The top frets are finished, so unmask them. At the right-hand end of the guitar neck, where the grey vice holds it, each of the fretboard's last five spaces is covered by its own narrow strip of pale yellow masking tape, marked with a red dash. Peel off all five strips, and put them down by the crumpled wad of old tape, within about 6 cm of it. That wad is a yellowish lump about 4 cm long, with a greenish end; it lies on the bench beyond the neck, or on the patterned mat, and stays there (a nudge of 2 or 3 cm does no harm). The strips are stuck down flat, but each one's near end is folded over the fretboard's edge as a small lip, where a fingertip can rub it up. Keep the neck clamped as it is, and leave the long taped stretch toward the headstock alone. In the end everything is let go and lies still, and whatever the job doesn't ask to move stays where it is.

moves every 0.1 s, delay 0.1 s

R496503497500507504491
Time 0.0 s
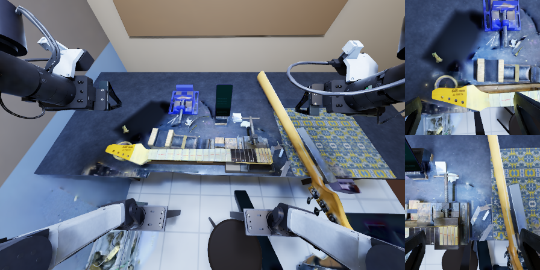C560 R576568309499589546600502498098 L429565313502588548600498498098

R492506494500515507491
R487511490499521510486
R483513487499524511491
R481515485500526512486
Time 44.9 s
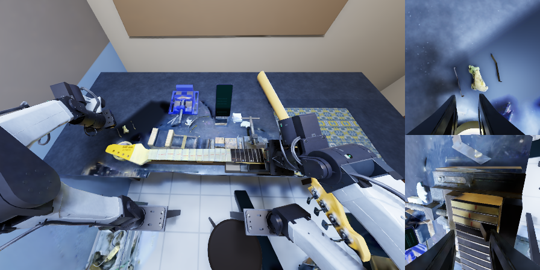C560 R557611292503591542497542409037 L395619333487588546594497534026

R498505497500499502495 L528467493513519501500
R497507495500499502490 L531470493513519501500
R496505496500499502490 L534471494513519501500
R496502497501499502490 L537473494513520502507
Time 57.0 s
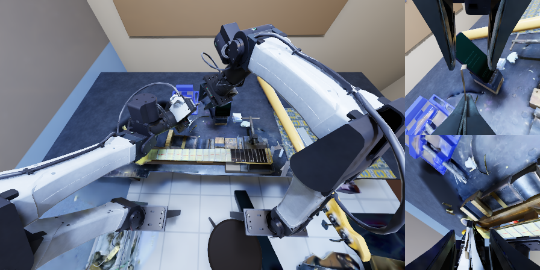C560 R500590333448584512548541423037 L490593332570528566555537426000

R524490493506508497500 L458506501487481498500
R526493493506510497500 L455512502485481498500
R525499492504509496500 L459510501487483498500
R528499491504511496500 L457505501488482498500
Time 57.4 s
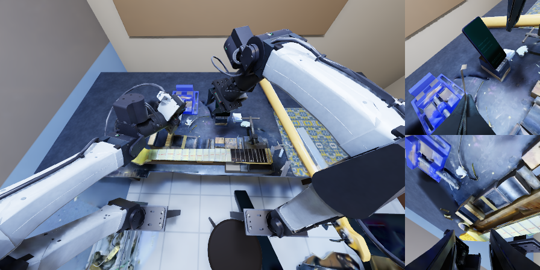C560 R507589327452586516545540420037 L479594332559535573568528432000

R528498491505511496500 L456505502488482498500
R525498491504510496500 L461503502489484498500
R526497490505511496500 L458501504489483498500
R528498489505511495500 L457497505490482497500
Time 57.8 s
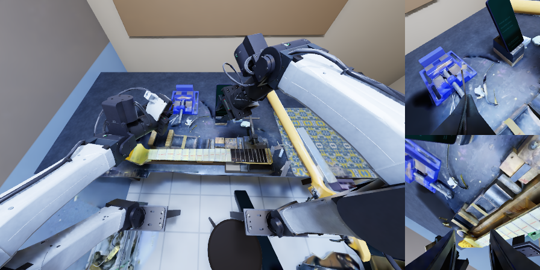C560 R514590322457588521539540417037 L467599332548545576578518440000

R525501490504510496500 L461491507493484498500
R527500489504511495500 L459491508493483498500
R528501488504512495500 L458493508491482498500
R525501489503511496500 L462493508492484499500
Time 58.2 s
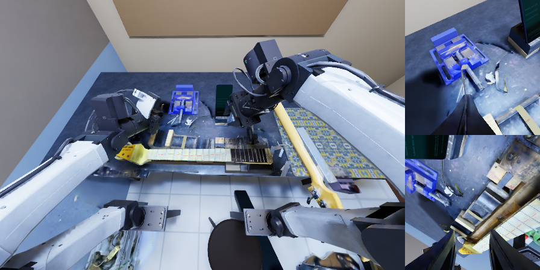C560 R521591317463589526533539414037 L456600334538552577586511451000

R527500488504511495500 L460498508490483499500
R528501486504512495500 L457503507489482498500
R525503487503511495500 L461502506490484499500
R526503486503511495500 L459503507490483499500
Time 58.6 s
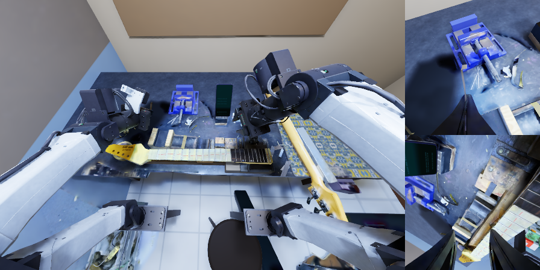C560 R528593311469590531527540412037 L445601336527559576593504464000

R528504486503512494500 L458504507489482499500
R526505487502511495500 L462503507491484499500
R527505486502511494500 L459506506490483499500
R529507484502512494500 L458509505489482499500
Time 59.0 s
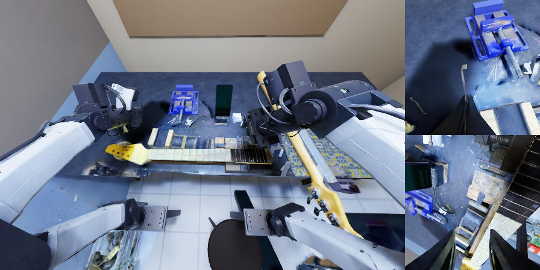C560 R535594305475590535520540411037 L434605338517567572597499477000

R526508485501511494500 L462506505491484500500
R528509484501512494500 L461510505490483500500
R529510484501512493500 L460514504489482500500
R526511485501511494500 L464511505491483500500
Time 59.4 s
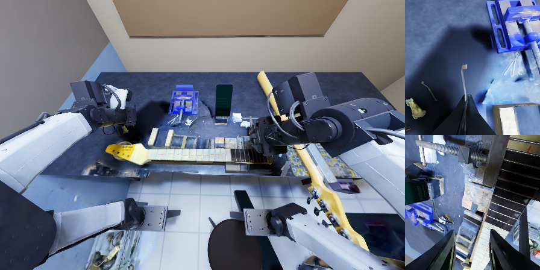C560 R541596300482591539513541410037 L424610339509575566600496491000

R527513485501511493500 L463516504490482500500
R528515484501512493500 L464519503489481500500
R525514487501511494500 L467515504491483500500
R525516488501511494500 L468521502490482500500
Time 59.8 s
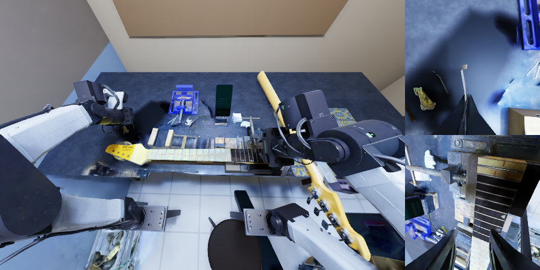C560 R548601294490591540506541409037 L416618341502582557600494506000

R525519489502512493500 L469524501489481500500
R522518491501511494500 L473520502491483501500
R518517495502508495500 L475521501490482501500
R515514501503505497500 L478518500491482501500
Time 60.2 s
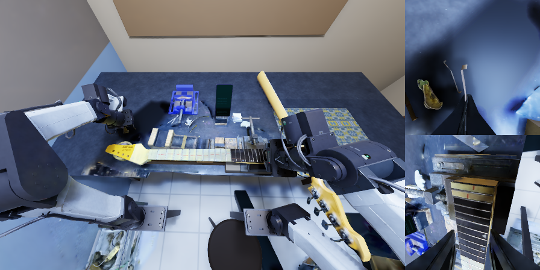C560 R554607289498592540500540408037 L410627341496588548598493521000

R513516501503503497500 L479517501491483501500
R510510502502502497500 L483511500493486502500
R506507504503500498500 L486510498493487502500
R505506505503500498500 L487507499493487502500
